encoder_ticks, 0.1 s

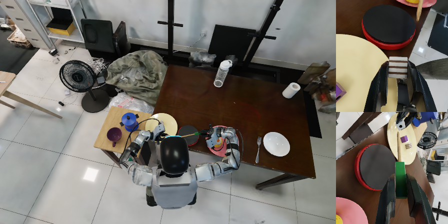R joints -28 -62 6 31 22 -66 81, 259 -187 152, 24 81 -53, 62 29 73, 15. L joints -45 40 -40 18 -34 11 -56, 280 9 73, 4 -90 -43, -98 -12 17, 23. Camera -149 32 1163, 49 -3 -87, -6 -100 0
1725,1339,2122,2398,2302,1296,2975,15,1536,2499,1590,2250,1665,2170,1406,23

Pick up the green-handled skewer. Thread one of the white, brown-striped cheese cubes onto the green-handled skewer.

1670,1345,2156,2456,2347,1251,3043,0,1507,2435,1561,2271,1680,2130,1364,0
